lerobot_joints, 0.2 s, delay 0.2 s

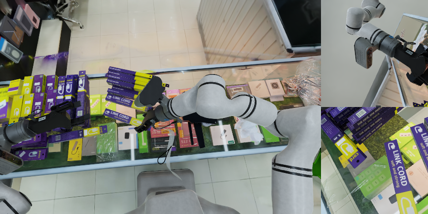R joints 85 75 -122 -81 -75 -71 195, 337 85 77, 4 55 -83, 82 -49 -29, 61. L joints -26 -69 57 45 52 112 -36, 356 254 208, 30 -95 -7, -36 -4 -93, 57. Camera 195 27 660, 32 -3 -95, -9 -100 0
{"right_j1.pos": 84.7, "right_j2.pos": 74.9, "right_j3.pos": -122.1, "right_j4.pos": -81.4, "right_j5.pos": -75.5, "right_j6.pos": -70.6, "right_j7.pos": 195.2, "right_grip.pos": 98, "left_j1.pos": -26.3, "left_j2.pos": -69.4, "left_j3.pos": 57.5, "left_j4.pos": 44.5, "left_j5.pos": 51.7, "left_j6.pos": 111.5, "left_j7.pos": -35.6, "left_grip.pos": 92}

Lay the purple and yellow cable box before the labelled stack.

{"right_j1.pos": 87.3, "right_j2.pos": 74.9, "right_j3.pos": -124.6, "right_j4.pos": -85.1, "right_j5.pos": -80.0, "right_j6.pos": -69.8, "right_j7.pos": 196.5, "right_grip.pos": 100, "left_j1.pos": -26.2, "left_j2.pos": -69.4, "left_j3.pos": 57.5, "left_j4.pos": 44.5, "left_j5.pos": 51.7, "left_j6.pos": 111.5, "left_j7.pos": -35.6, "left_grip.pos": 90}
